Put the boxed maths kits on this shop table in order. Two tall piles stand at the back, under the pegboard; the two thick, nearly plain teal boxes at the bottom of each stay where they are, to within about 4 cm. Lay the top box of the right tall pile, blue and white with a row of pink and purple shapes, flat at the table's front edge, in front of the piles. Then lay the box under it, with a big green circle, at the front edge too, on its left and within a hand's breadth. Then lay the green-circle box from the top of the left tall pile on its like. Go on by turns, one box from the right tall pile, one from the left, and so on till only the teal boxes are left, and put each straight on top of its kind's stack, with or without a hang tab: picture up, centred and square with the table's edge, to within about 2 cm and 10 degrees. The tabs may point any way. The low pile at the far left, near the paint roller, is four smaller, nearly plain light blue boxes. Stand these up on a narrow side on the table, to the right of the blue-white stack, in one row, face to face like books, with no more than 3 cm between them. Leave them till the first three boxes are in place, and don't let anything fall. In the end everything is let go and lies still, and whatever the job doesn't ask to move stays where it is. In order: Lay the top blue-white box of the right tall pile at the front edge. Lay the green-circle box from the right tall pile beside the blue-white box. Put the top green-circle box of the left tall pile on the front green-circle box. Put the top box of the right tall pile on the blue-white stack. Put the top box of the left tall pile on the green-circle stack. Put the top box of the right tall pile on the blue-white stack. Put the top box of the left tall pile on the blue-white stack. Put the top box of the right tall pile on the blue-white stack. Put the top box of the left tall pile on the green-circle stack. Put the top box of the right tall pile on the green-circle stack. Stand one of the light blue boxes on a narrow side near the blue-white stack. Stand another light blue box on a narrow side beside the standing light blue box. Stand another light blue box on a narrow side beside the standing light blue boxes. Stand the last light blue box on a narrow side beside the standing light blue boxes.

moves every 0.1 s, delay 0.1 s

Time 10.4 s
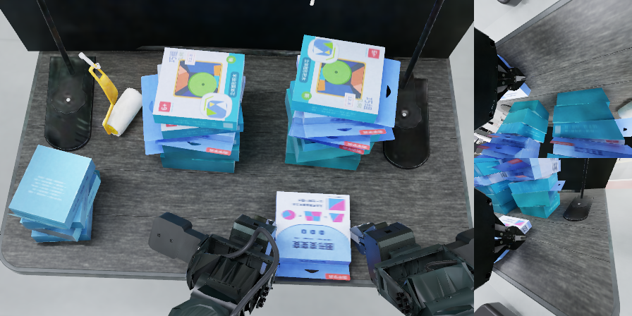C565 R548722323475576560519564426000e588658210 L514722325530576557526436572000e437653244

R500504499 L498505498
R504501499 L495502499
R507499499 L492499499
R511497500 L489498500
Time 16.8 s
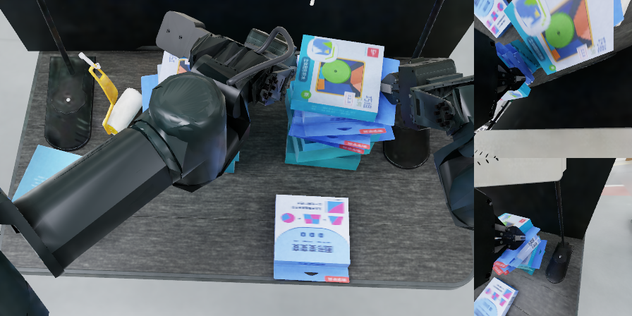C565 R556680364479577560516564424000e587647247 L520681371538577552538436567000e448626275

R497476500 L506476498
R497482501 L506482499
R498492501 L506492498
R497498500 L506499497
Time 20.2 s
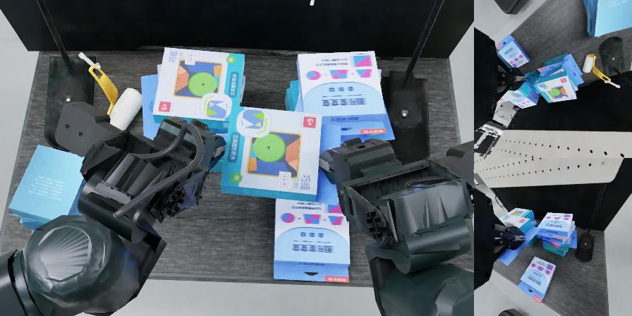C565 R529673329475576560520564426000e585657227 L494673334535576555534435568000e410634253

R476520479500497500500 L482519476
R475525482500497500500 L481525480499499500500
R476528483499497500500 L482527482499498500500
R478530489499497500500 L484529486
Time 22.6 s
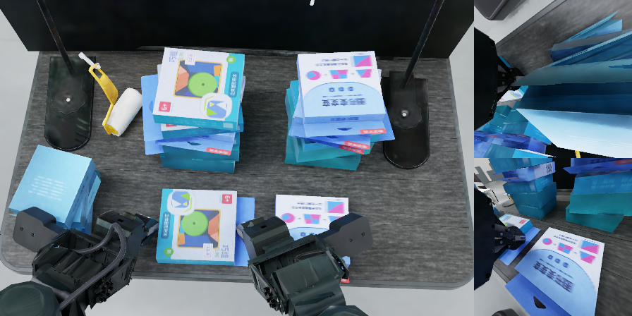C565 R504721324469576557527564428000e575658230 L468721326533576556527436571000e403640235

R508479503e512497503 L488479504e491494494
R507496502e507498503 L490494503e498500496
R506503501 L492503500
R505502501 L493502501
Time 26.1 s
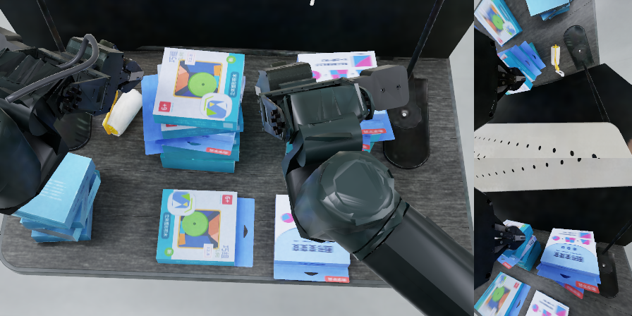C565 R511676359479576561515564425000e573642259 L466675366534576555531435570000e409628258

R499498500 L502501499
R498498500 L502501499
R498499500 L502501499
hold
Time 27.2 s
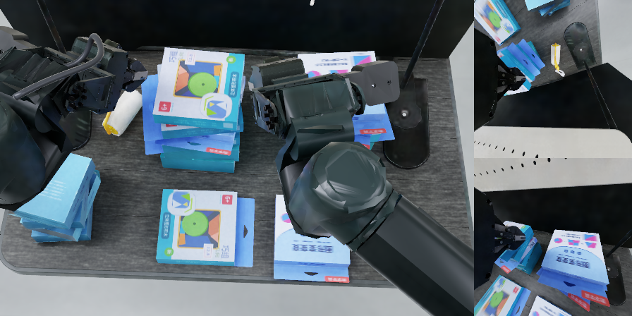C565 R509678363478576562515565425000e571640261 L467678368534576555531436570000e411629260

R500518500e500498502 L506516500
R498518499e500497503 L504516499
R498509501 L504510499
R496505501 L506505498
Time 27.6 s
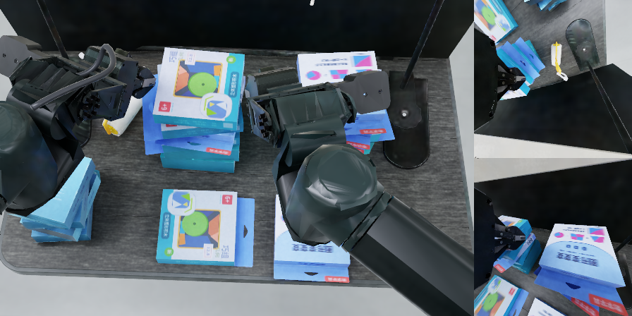C565 R508684363478576561515565425000e570640262 L469684368534576555531435570000e414630260

R493501501 L508501499
R494501501 L508501499
R496498501 L506497499
R497494500e504492507 L505494498
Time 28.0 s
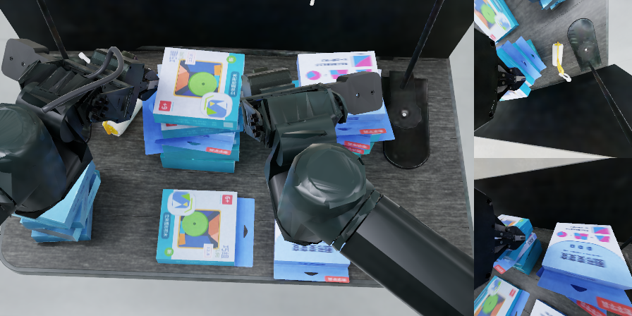C565 R506684363479576561515564425000e568639263 L470685368533576555531436570000e415631261

R498485500e507490509 L505484499
R497475500 L504476500
R496483500 L503481501
R496494500 L503492501
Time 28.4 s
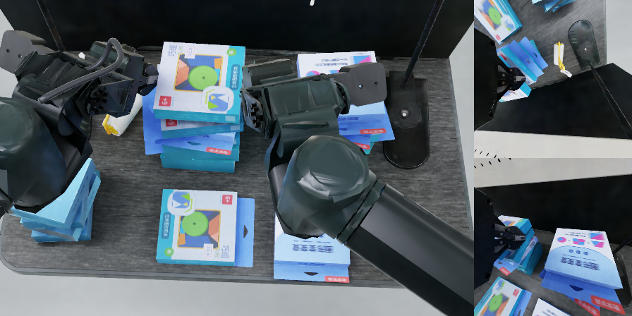C565 R506679364479576561515564425000e570636265 L471680368533577555531436570000e414630261

R497499499 L504498499
R497499499 L504498499
R497499499 L504498499
R497499499 L504498499
R498499499 L504498499
R498499499 L503498499
R498500499 L503499499
R498500499 L503499499
R498500499 L504499500
R498500500 L503499500
L503500499
R498500499 L503500499
R498500499 L503500499
L503500499
R496498485 L502498485
R495497470 L500497470
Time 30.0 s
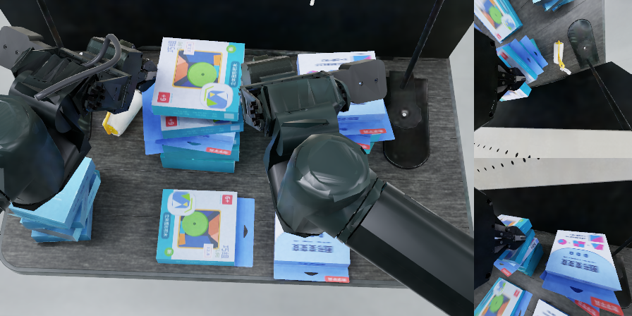C565 R506678363479576561515565425000e570636265 L471678367533576555531436570000e413630260

R493499467 L498500466
R493500467499498500500 L498500466
R493499465 L498499464
R492498463 L498500462
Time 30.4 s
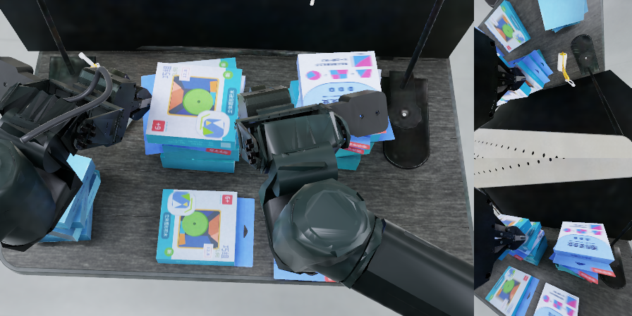C565 R505677350480576561515564425000e575640261 L469677354534576556530435570000e405631252

R494500475 L499501474
R494502476500497501500 L499503474499500500500e491505481
R495502470 L499502467500499500500e489505477
R494504464 L498505461
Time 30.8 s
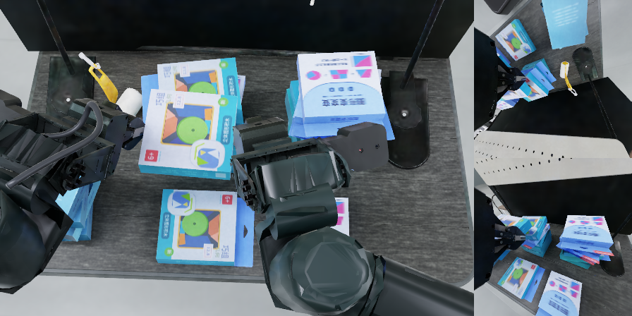C565 R503677339478576561516564425000e578643257 L468677343533576556530436570000e399631244

R494503476 L499505474
R495509478500498500500 L500510476
R496514473 L501515471500499500500
R495519467499498500500 L500521464
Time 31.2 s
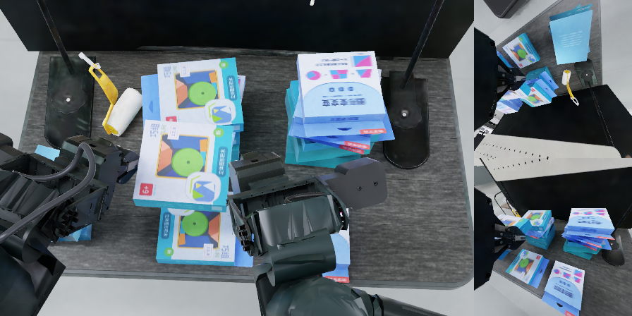C565 R502679328478576561517565426000e579646253 L466679332532576557529435570000e395631236

R497513479 L501515475
R498519490 L503521485
R500527494501499501500 L504530490500500500500
R501537491 L505540486
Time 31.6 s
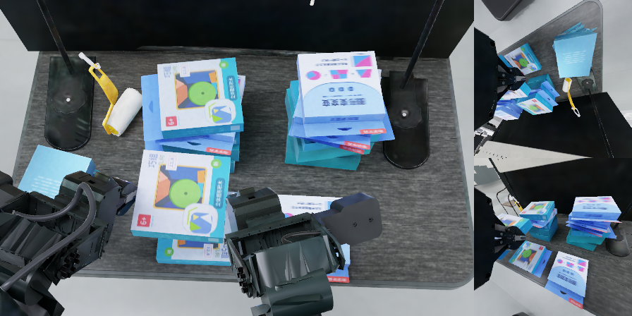C565 R501687321476576561518565426000e580649248 L466686325531576558528435571000e393632231

R501523495 L505526489
R502522502499499499500 L505525497e510513496
R502528508 L506530504500500499500e515517498
R503535508 L507537504
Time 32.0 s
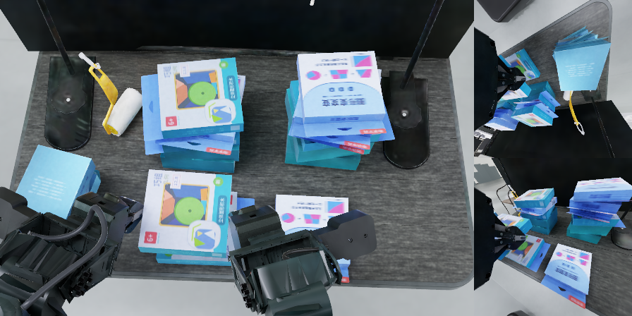C565 R501698320476576560519564426000e580652243 L466698323530576557528435571000e397636229

R503534509 L507536506
R503532511 L507534509
R502523507 L505525505
R500516502 L504517500
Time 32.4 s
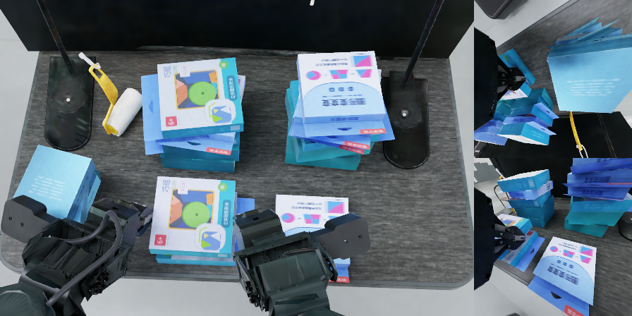C565 R503712324476577560520564426000e578653241 L468712327531576557527436572000e403642230

R499511501 L503512498
R499508501 L503510498
R503504500 L500505499
R506501500 L496502499
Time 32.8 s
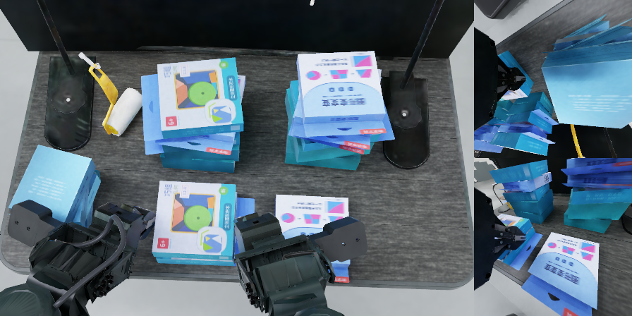C565 R503716324476577560520564426000e577654240 L468716327531576557527436572000e404643231

R509499500 L493500499
R510498500 L489498501
R511485501 L487484502
R512472501 L487470502
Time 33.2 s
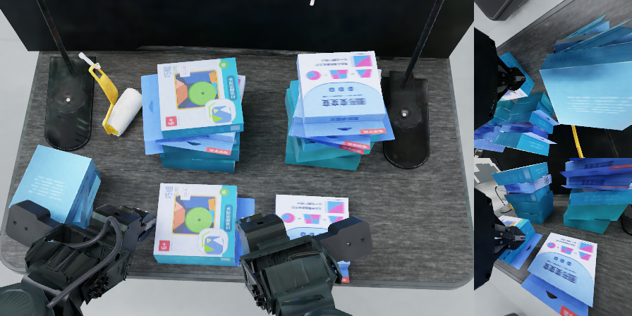C565 R504714323475577559520564426000e579653240 L467715326533576556527436572000e403642230

R509478504 L489479503
R506494504 L491495502
R507503502 L492503501
R507503502 L492502501
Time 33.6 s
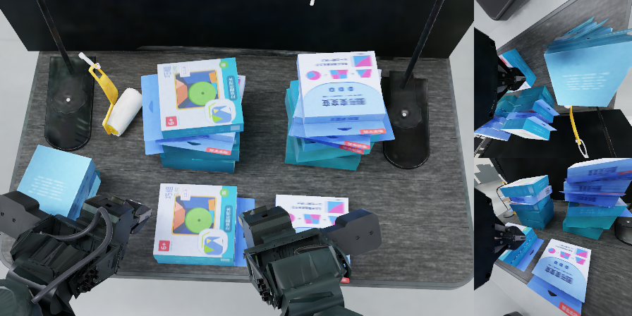C565 R505707323474576559520564426000e582652241 L466708326533576556527435571000e400639230

R507503502 L492502501
R507503502 L492502502
R506502502 L494502501
R504501501 L496501501
R502500501 L497500501
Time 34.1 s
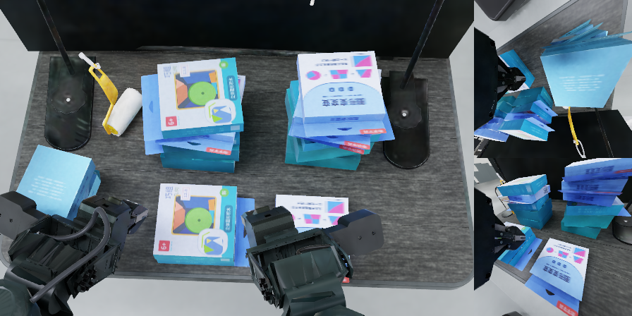C565 R506708324475577559520564426000e582652241 L465708326532576556527436571000e400639230

hold
Le502503497
Le503503497
L502501499
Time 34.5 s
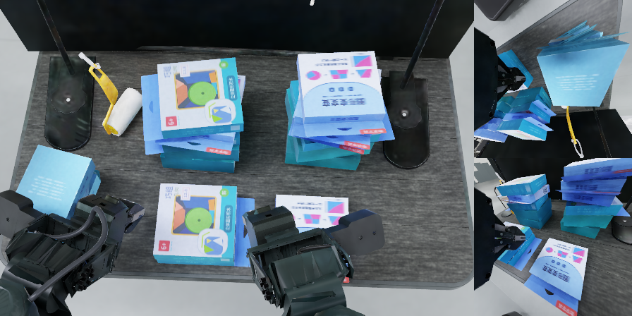C565 R507708324475577559520564426000e583652241 L464708327531576557528436571000e400639229

hold
hold
hold
hold
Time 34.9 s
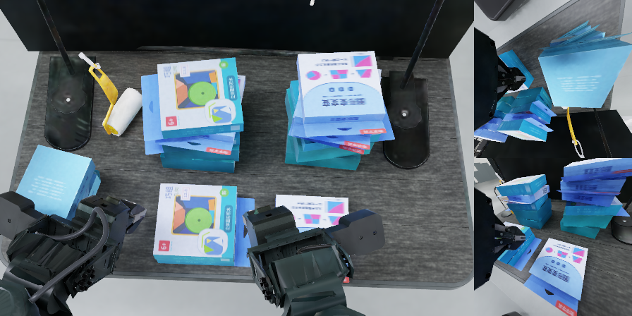C565 R507708324476577559520564426000e583652241 L464708327531576557527436571000e400640229

hold
hold
R510483504500499500500 L509483504
R519466508 L519465507500499501500
R527456517502499501500 L530454516501499500500
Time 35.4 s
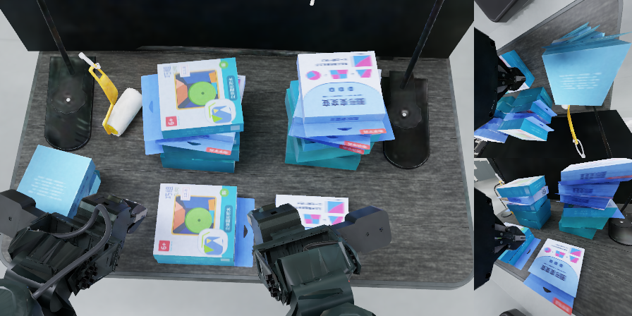C565 R510704324476578558521563425000e586651242 L466705327530577556528437573000e401640231

R529457520 L535456519500499499500
R535463525501498501500 L538461523500498499500
R535466527501497501500 L540464525
R534474526501498500500e520486501 L536473523500499499500
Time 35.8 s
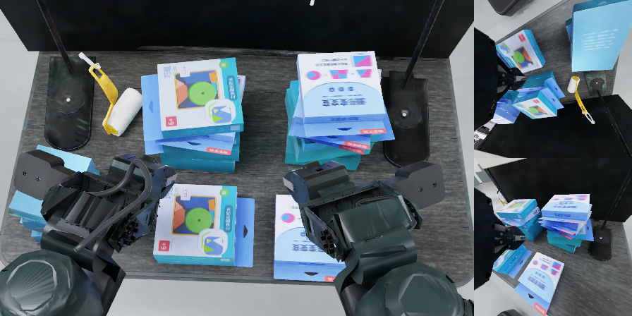C565 R523689333473577558522564426000e598644245 L479689334528578555526438574000e409643239

R527480523e514490501 L530480522499498500500e532505524
R526487520500498500500 L527485520e531504522
R517492514 L518489513
R518492516 L516491514500498500500
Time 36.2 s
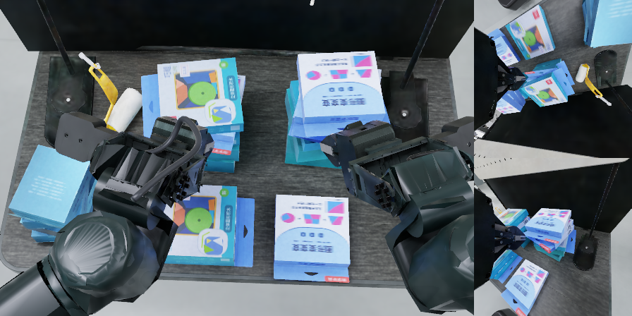C565 R534681342472576558524564427000e605638246 L491682342527579555525439575000e422645249

R520493517499498501500 L521492517
R530490524 L529489520499499500500
R519493516 L517492514
R517495515501499500500 L518493515
